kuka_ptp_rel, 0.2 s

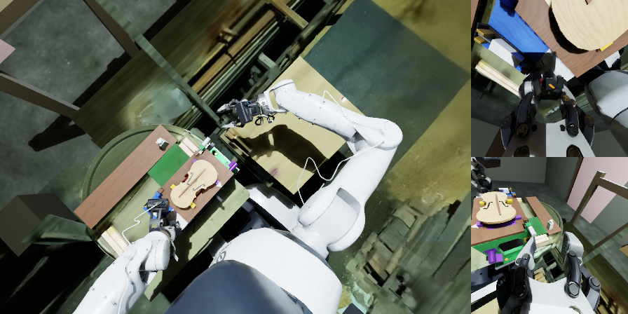R joints -88 -15 75 -94 -55 -43 -28, 420 -284 293, 50 85 -18, 86 -47 18, 50. L joints -40 -58 50 -128 -32 28 -33, 293 126 232, 12 -10 -99, -69 -72 -1, 28. Camera 231 -151 1132, 7 -8 -99, -73 -68 0

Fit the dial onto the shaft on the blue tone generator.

R: GRIP(49.9)
L: PTP_REL {A1 0.83, A2 -0.48, A3 0.26, A4 0.30, A5 0.26, A6 0.26, A7 0.73}
L: GRIP(0.0)
